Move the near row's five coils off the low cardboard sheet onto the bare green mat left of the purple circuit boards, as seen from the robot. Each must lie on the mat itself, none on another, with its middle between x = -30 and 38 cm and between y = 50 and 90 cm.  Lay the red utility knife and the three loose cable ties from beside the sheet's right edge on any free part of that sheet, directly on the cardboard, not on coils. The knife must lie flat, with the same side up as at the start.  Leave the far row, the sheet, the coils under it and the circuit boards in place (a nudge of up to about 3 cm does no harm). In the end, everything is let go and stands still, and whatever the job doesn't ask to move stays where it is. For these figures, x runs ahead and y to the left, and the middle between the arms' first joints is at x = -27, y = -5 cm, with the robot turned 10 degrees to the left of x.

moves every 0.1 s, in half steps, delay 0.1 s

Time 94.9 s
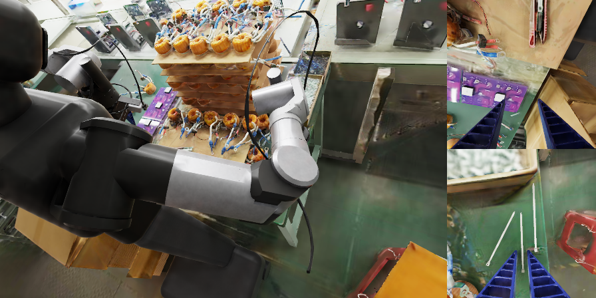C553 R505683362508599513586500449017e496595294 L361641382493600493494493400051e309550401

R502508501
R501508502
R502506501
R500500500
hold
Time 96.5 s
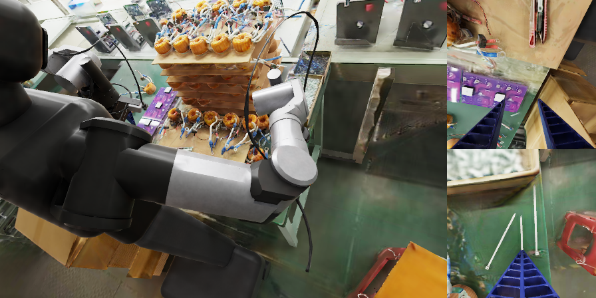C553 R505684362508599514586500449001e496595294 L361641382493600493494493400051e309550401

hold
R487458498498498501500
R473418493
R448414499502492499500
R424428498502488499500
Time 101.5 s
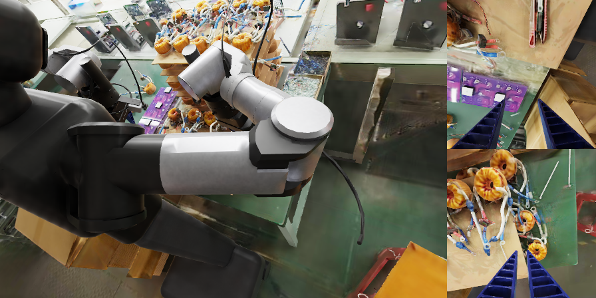C553 R469647355503600509583502444016e505575300 L361641382493600493494493400051e309550401

hold
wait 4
R505504511502502499500e499506502
R521516535506510500500e493522504
R539536561510520499500e486542508
R561556572510530499500e480556510
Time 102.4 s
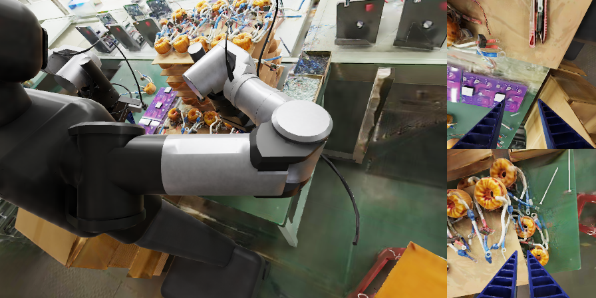C553 R474650362505599513578504438016e503580300 L361641382493600493494493400051e309550401

R575574563506536500500e473566508
R587588541501538498500e466570506
R586598514497536497500e463568503
R572596489493532496500e465558500
R553580476491526497500e470544498
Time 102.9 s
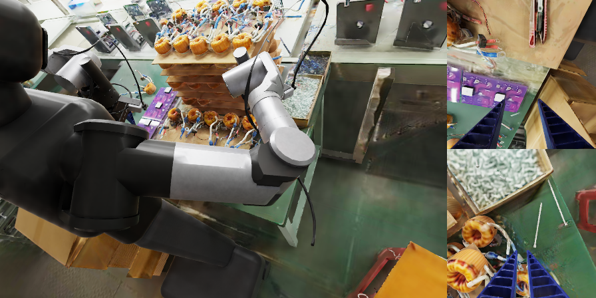C553 R493670372512598513559504419016e496594302 L361641382493600493494493400051e309550401

R529552479494516500500e481526499
R510520491498506501500e493510498
R499504498
hold
hold
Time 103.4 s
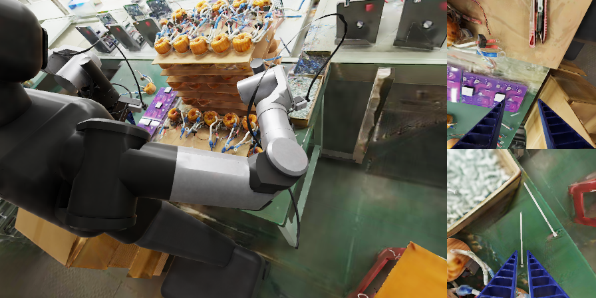C553 R499679368513599508551500414016e493599301 L361641382493600493494493400051e309550401

hold
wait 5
R500506500
R502510499
R503514497
R503512497
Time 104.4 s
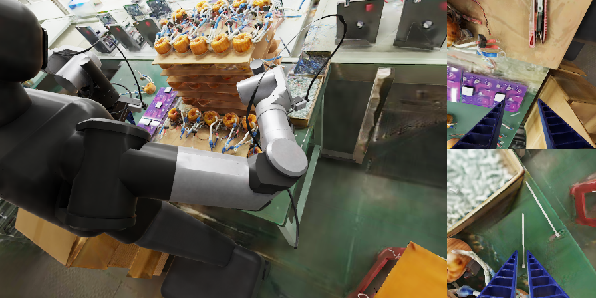C553 R499680369513599509551501414016e492600302 L361641382493600493494493400051e309550401

R501512498
R501512498
R501514498
R503512497
R501510496
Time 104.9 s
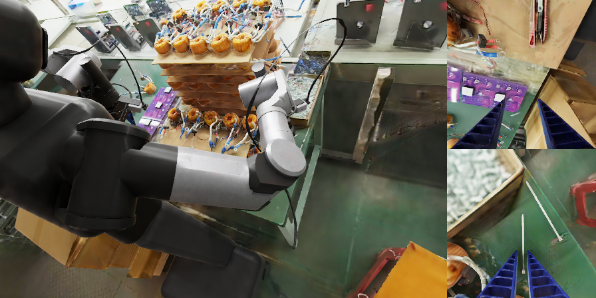C553 R499682369513599509551501414016e492600302 L361641382493600493494493400051e309550401

R501508496
R501510498
R501510498
R499510498
R500500500
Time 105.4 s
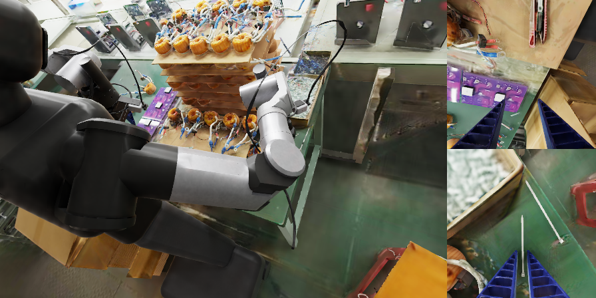C553 R499684369513599509551501414016e491601302 L361641382493600493494493400051e309550401

R500500500
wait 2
R499502498
R499504498
R499506498
R499506498
R499506498500500500484
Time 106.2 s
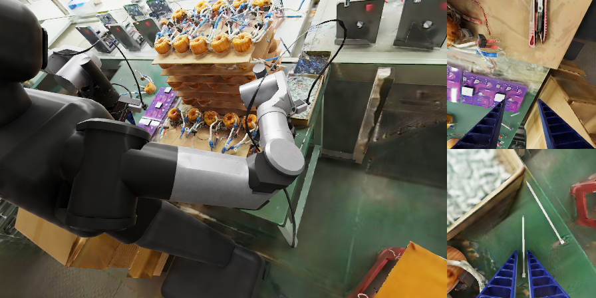C553 R499684369513599509551501414017e491601302 L361641382493600493494493400051e309550401

R499506498500500500484
R497504497500500500495
R497504497
R497504497
R497504497
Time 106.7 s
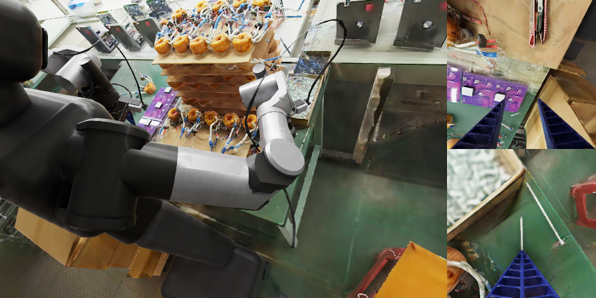C553 R499684370514599509551501414001e492600302 L361641382493600493494493400051e309550401

R492456494500494500500
R485410490499490498500
R480388496503478495500
R470392496503468495500
R469392493502464493500
R469392495502464491500e537430499
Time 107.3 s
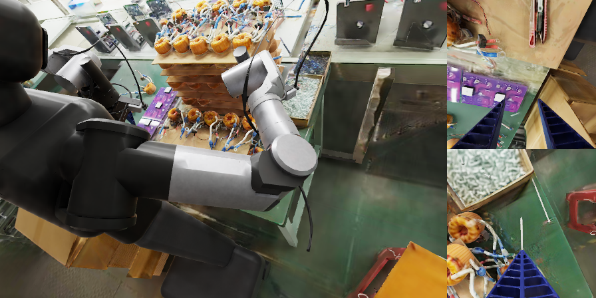C553 R493662366514598510565499424001e497592299 L361641382493600493494493400051e309550401

R469394493502464491500e537420504
R470396490503464491500
R482438495503478495500
R497478503501494498500e506480500
Re504488499
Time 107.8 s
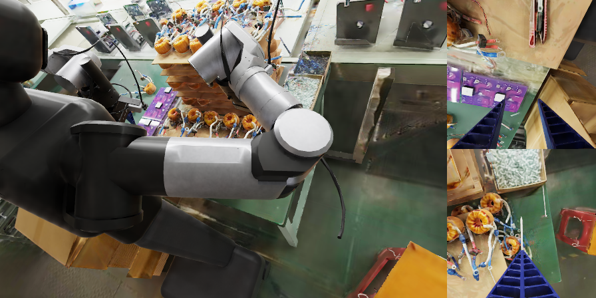C553 R486641364516597515582496443001e503579300 L361641382493600493494493400051e309550401

R504498501
hold
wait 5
R487510498500496500500e498506501
R450534488496490501500e491522511
R402560473492480502500e481544527
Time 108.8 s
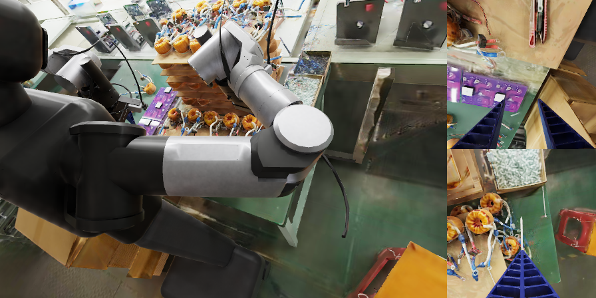C553 R485642364516597515583495444001e503579301 L361641382493600493494493400051e309550401

R365572461490470503500e472558538
R341566451493464504500e463562544
R335552443496462507500e459560544
R348536439499466511500e459552537
R380520446501472510500e464540527
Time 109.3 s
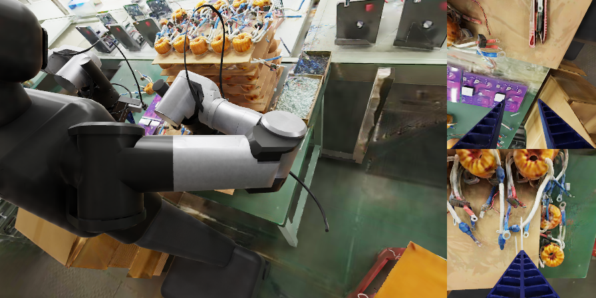C553 R449657353509599514594496467001e495592310 L361641382493600493494493400051e309550401

R425508464502482506500e476524518
R468500484501492502500e490510507
R493498496
hold
hold
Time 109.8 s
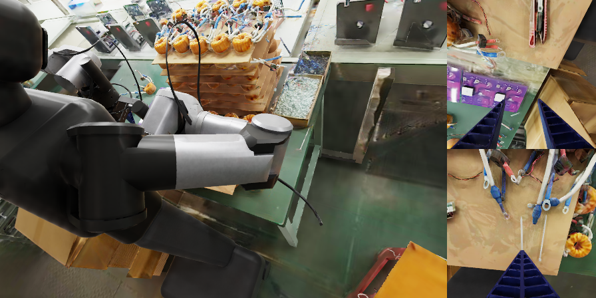C553 R436659347504599515597499478001e491597313 L361641382493600493494493400051e309550401

hold
R498510501
R498524501
R501540496e511486501
R501548496e511484503
R508536500
R503526497
